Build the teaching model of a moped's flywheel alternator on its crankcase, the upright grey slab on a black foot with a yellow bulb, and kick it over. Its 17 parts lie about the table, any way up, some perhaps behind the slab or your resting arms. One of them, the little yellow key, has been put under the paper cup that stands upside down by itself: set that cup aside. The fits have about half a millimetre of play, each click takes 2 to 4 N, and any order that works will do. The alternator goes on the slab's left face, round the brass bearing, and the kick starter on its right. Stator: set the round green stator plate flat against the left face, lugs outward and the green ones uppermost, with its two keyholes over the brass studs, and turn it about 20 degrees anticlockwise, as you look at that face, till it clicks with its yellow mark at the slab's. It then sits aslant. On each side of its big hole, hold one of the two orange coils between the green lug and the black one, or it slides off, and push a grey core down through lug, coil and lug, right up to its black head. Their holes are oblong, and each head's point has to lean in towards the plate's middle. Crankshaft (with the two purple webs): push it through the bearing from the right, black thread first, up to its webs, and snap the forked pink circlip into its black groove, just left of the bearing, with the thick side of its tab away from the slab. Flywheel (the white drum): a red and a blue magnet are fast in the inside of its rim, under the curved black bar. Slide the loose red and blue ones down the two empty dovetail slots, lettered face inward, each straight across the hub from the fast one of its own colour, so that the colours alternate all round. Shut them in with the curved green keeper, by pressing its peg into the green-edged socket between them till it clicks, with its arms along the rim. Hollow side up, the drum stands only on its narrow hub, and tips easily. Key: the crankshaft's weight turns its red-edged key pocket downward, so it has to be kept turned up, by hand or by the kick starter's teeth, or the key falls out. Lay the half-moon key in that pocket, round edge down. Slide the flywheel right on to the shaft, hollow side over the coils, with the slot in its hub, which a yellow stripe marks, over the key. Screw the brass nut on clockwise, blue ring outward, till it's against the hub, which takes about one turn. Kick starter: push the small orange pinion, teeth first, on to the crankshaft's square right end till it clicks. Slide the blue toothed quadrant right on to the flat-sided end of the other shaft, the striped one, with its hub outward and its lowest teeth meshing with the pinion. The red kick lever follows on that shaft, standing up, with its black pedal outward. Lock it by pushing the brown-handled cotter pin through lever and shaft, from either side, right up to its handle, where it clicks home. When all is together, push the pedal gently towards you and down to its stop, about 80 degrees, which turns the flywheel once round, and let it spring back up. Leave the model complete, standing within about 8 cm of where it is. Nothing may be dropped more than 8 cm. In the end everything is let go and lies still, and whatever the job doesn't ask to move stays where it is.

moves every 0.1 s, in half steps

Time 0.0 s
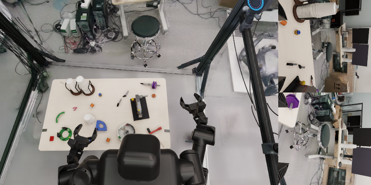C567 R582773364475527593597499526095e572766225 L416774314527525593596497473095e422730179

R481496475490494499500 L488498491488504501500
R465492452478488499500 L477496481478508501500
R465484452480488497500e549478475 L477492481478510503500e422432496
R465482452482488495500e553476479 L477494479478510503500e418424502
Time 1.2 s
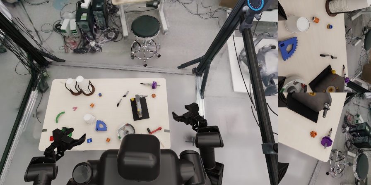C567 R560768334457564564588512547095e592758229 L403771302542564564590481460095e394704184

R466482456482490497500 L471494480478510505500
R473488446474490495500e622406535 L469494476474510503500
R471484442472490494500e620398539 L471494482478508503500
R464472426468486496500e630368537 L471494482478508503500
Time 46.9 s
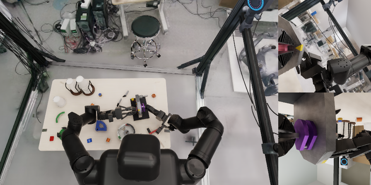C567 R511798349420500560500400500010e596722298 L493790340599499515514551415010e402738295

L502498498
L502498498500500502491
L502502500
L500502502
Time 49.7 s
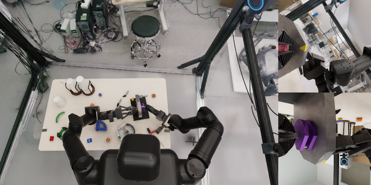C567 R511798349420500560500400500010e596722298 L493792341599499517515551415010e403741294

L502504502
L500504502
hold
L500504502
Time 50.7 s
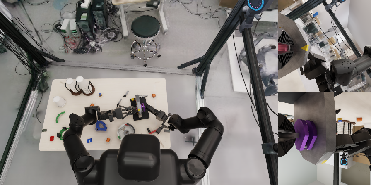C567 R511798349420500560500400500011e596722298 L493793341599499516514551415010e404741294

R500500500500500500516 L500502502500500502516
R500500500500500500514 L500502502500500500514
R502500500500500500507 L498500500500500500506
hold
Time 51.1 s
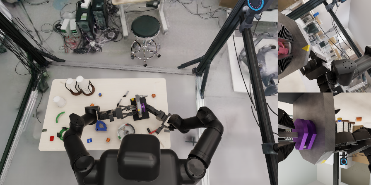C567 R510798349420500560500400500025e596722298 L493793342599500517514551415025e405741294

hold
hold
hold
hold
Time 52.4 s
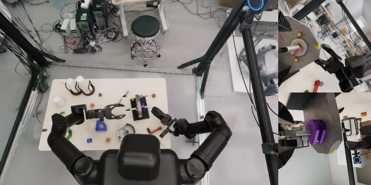C567 R523797344427502569509401513044e605719291 L473792339597520513501552414068e386725289

R522496503475520515500 L449488487498508532531
R526498501469520516500 L432480496500506538520
R524500503469518518500 L442476495500506536509
R521500511469518518500 L450478491500508536500
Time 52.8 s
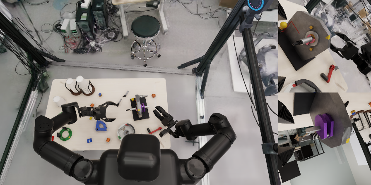C567 R528797345437510577524408532045e609718287 L460790336588546508483548414095e376711282

R519502511469518516500 L452482491500508536500
R517504513469518516500 L456484492500508536500
R517506517467516514500 L457488490498508536500
R515506521467514514500 L460492490498510536500
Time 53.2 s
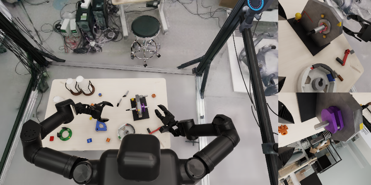C567 R532799348445523580538422549045e612715285 L450789334573569502465539415095e370702274

R513504523467514514500 L462496490500510536500
R511508525465514512500 L465502488498508536500
R509508527465514510500 L465506486498508538500
R506508530466512508500 L467512484498510538500
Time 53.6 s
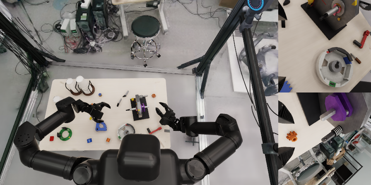C567 R534802353451540577550440563045e614712284 L442791331551586496451525417095e369699272

R504510530466512508500 L469516482496510536500
R504510534464512506500 L467528480496510536500
R500512534464510504500 L467534478496512536500
R496510540466510504500 L465542474494512538500
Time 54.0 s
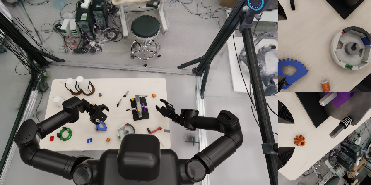C567 R535805359455558568558461572045e613708286 L434797327525596491440508420095e370698275

R496512542464510502500 L463548474494510538500
R496510544466510502500 L465554472494510534500
R494506544470510500500 L466560468492510532500
R496506532480508499500 L475544475493508524500
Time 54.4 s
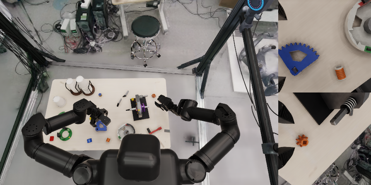C567 R534808366459572555563479575045e608705293 L426807323501599487435491424095e374698282

R492504528482506499500 L479542477495506520500
R495510522480506499500 L477542481497506520500
R494504528484504499500 L479542477495506518500
R497504522486504499500 L483534483495504514500
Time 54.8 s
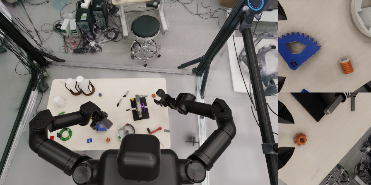C567 R534810370461579547566489574045e604704298 L422815319488598485434481427095e377700287

R497504516490504499500 L485524487497502510500
R495504516490504499500 L492512494498502506500
R495506516488504499500 L498504496
R493502518488504499500
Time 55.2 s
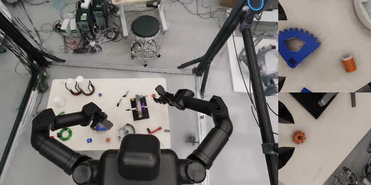C567 R533811373463583541568495573045e600704301 L421817318485598484434478428095e378701289

R495502516490504499500
R495504514490502499500
R495506514490502499500
R495502514492504500500
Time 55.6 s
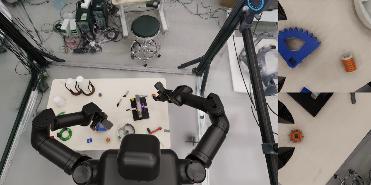C567 R532812376464586536570499572045e596704304 L421817318484597484434478428095e378701289

R498500508
hold
hold
R498502498
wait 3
R496506500 L498506500
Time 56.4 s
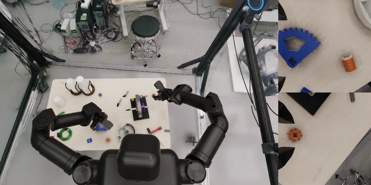C567 R532812377464586536571500571045e594704305 L421818318484597484434477428095e378701289

R494510502 L498512498
R494514502498498502500 L498516496
R494514504 L498516496
R496514506 L496516498
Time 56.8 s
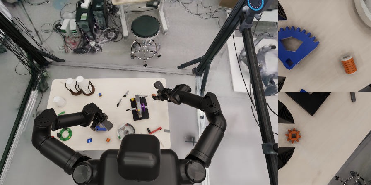C567 R531814378463586534570501571045e593705306 L421820318485597484434478428095e379702290

R494514504 L496516498
R496512506 L496514496
R496512506 L496514496
R494512506 L498516498500498500500
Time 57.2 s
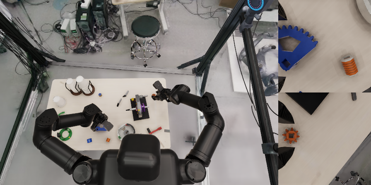C567 R530817379463586534570501571045e591707307 L420823317485597484434478428095e380703291

R494514504 L496516498
R494514504 L496516498
R496510504 L498512498
R496510504 L498512498
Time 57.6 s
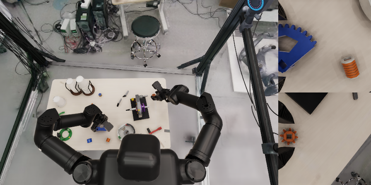C567 R529819379463586534570501571045e589709307 L420826317485597483435477428095e380704291

R496512506 L498514498
R496508504 L498510498
R496506502 L498508498
R498506504 L496508500
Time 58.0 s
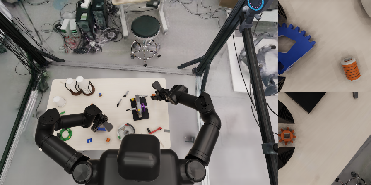C567 R528821380463586534570501571045e588710308 L420828316485597483435478427095e381705292

R498506502502498500460 L498506498500500502460
R500502502502498500460 L498502498500500500460
R500500498500500500464 L500500500500500500460
R502502498500500500481 L498500500500500500460
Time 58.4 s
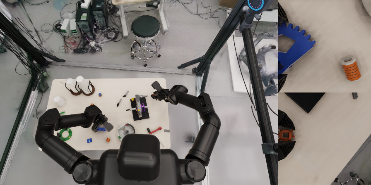C567 R528821380463586535569501572020e587710308 L420828316485597483435477428089e381705292

R502502498500500500481 L498500500500500500460
R502502498500500500481 L498500500500500500460
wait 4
R502484498500504504490 L498486500
R500466498498506508490 L500472500
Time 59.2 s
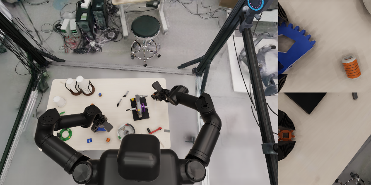C567 R528820379462586535571503571020e589710307 L419826316484597483435477428089e380705291

R498452500499510520490 L502478502
R494448502498514528490 L504492502
R500458492496518532490
R493458488496518534490
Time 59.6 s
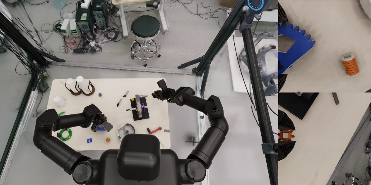C567 R528810379450578538576518563020e598709302 L419825316485597483435477428089e380704290

R495462480494516536490
R495464478492516536490
R497468476490516536490
R495470474492514536490
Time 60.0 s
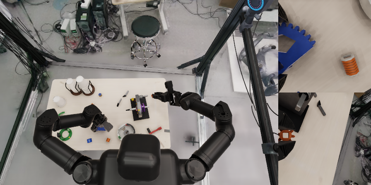C567 R527804374436565540575541552021e606711294 L420825316485597483435477428089e380704290

R496474472492512536490
R496478468488512535490
R498480468488512535490
R498480468488510535490
